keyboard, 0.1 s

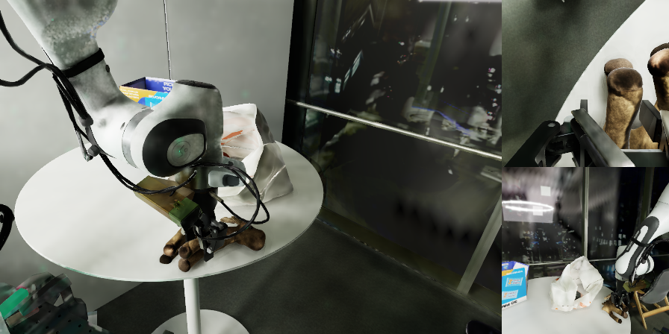R -86 451 498, -1 100 -1, -75 0 66, 54. Camera 484, 2 45 89, 100 -5 0

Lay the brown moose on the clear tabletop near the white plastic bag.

> r5 x1
